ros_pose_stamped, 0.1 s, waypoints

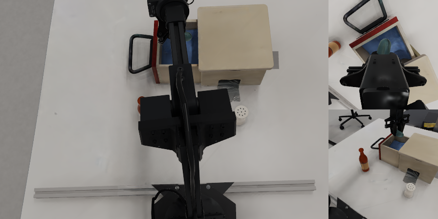R 372 41 132, 0 1 -100, 86 -51 0, 21. Camera -1 0 742, 32 9 -94, 3 -100 -9
pose: {position: {x: 0.3718, y: 0.0415, z: 0.1315}, orientation: {x: -0.868, y: -0.496, z: -0.003, w: 0.003}}
gripper: {position: 0.0208}

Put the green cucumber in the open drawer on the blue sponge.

pose: {position: {x: 0.3699, y: 0.0394, z: 0.1235}, orientation: {x: -0.868, y: -0.496, z: -0.002, w: 0.002}}
gripper: {position: 0.0000}
